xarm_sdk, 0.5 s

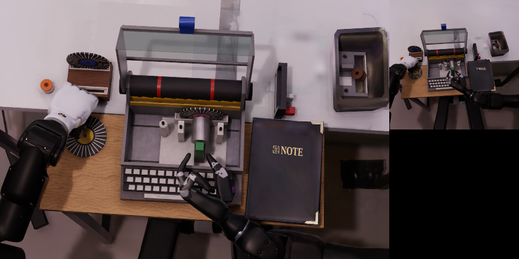R 444 -42 114, 97 4 -25, -2 100 10, 30, tips -28 91 161, -33 142 176, -34 100 113, -51 109 108, -69 116 101. L 556 199 8, -13 5 -99, 92 -37 -14, 0, tips -11 119 148, -8 151 143, 8 124 97, 22 122 94, 44 125 93. Camera 157 -28 1267, 28 -1 -96, -2 -100 0
right.set_servo_cartesian([444.2, -41.9, 113.5, 159.2, 74.3, 161.0])
right.set_gripper_position(394)
right.move_thumb(-28.4, 91.0, 160.8)
right.move_index(-32.7, 142.2, 175.6)
right.move_middle(-34.5, 99.7, 112.9)
right.move_ring(-50.7, 108.5, 108.0)
right.move_little(-69.5, 116.0, 100.9)
left.set_servo_cartesian([556.2, 199.5, 7.5, -171.9, 0.0, 68.2])
left.set_gripper_position(0)
left.move_thumb(-10.7, 119.1, 148.1)
left.move_index(-8.5, 150.8, 142.9)
left.move_middle(7.6, 123.8, 97.0)
left.move_ring(22.5, 122.4, 93.5)
left.move_little(44.0, 125.0, 93.4)

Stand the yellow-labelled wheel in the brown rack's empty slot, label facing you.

right.set_servo_cartesian([430.7, -45.2, 114.5, 161.0, 74.1, 162.0])
right.set_gripper_position(474)
right.move_thumb(-28.4, 91.4, 160.6)
right.move_middle(-34.4, 99.7, 112.8)
left.set_servo_cartesian([472.5, 214.4, -4.5, -170.5, 0.2, 68.4])
left.move_thumb(-10.7, 119.1, 148.2)
left.move_index(-8.5, 150.7, 142.9)
